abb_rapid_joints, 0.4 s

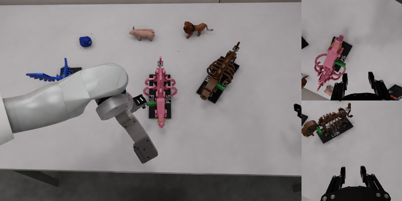R joints 122 102 -125 -116 74 44 12, 419 -401 205, 67 26 -70, 38 -93 2, 32. L joints -111 31 119 -99 -10 7 -58, 442 39 146, 26 -15 -95, -43 86 -25, 45. Camera 156 -5 848, 41 0 -91, -3 -100 -1
T_ROB_R: MoveAbsJ [122.4,101.7,-125.0,-116.0,74.1,44.0,12.0], vmax, fine, tool0;
T_ROB_R: g_MoveTo 32.1;
T_ROB_L: MoveAbsJ [-111.3,31.0,119.3,-99.1,-10.4,7.0,-57.5], vmax, fine, tool0;
T_ROB_L: g_MoveTo 44.9;

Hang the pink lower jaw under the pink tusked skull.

T_ROB_R: MoveAbsJ [116.3,102.3,-119.3,-116.0,78.1,43.2,9.2], vmax, fine, tool0;
T_ROB_R: g_MoveTo 32.8;
T_ROB_L: MoveAbsJ [-111.7,52.1,118.4,-107.2,-18.8,17.7,-51.8], vmax, fine, tool0;
T_ROB_L: g_MoveTo 45.6;
